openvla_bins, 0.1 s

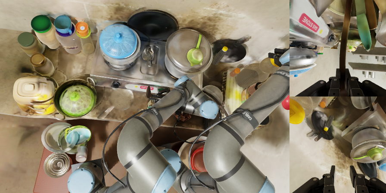R 540 -180 849, -42 -36 83, -83 53 -19, 33. L 32 3 1029, -96 -21 17, -24 94 -24, 13. Camera 1203, 11 -27 -96

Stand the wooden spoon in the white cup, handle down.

128 128 128 128 128 128 94 128 128 129 128 128 128 0
